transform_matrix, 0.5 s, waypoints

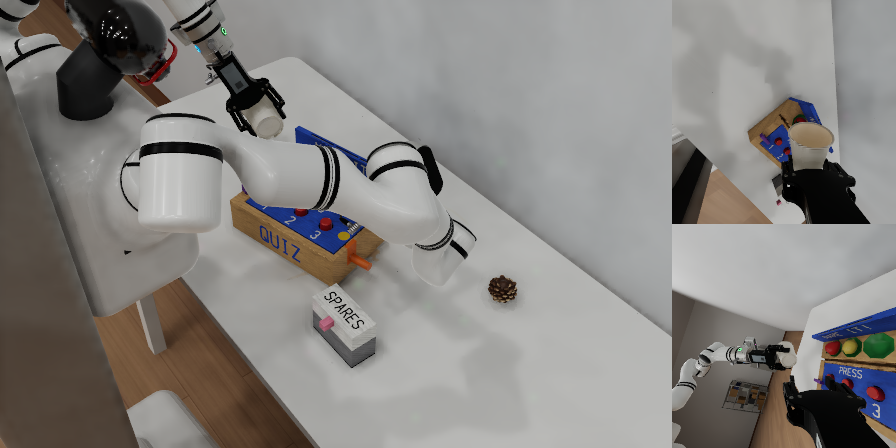R 351 -3 210, 7 98 -21, 28 -22 -94, 61. L 359 150 220, 27 -48 -84, 82 -34 46, 56. Camera -260 -773 1032, 46 55 -70, 76 -65 0
right matrix: 0.957 0.280 0.070 0.351 -0.008 -0.217 0.976 -0.003 0.288 -0.935 -0.206 0.210; gripper: 0.061
left matrix: 0.506 0.820 0.269 0.359 0.809 -0.342 -0.478 0.150 -0.300 0.459 -0.836 0.220; gripper: 0.056

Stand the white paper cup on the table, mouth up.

right matrix: 0.887 0.462 0.003 0.354 0.157 -0.308 0.938 -0.002 0.434 -0.832 -0.346 0.200; gripper: 0.062
left matrix: 0.631 0.680 0.373 0.353 0.757 -0.433 -0.490 0.220 -0.172 0.592 -0.788 0.200; gripper: 0.054
